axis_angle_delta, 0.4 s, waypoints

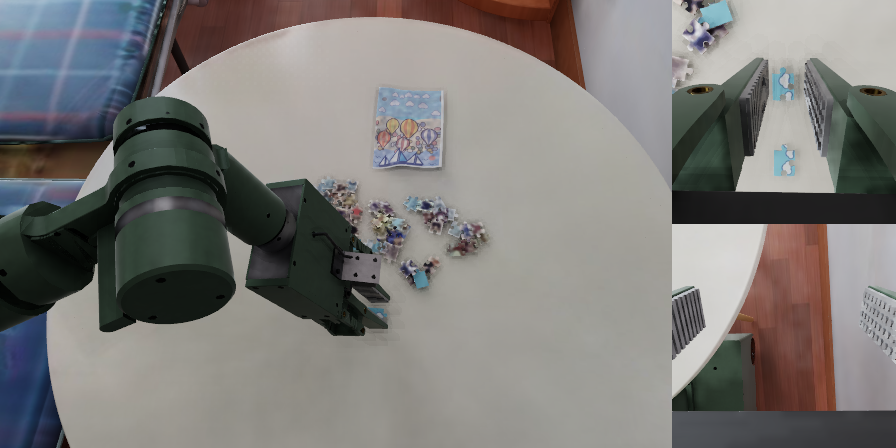R 321 -433 131, 32 1 -95, -2 -100 -2, 85. L 436 -40 35, 0 -38 -93, -100 0 0, 22. Camera 279 -48 604, 41 10 -91, 12 -99 -6

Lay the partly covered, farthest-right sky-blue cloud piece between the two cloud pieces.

left position: 0.1 -0.1 0.3; rotation: -0.67 -0.68 0.32 0.2; gripper: 2.3
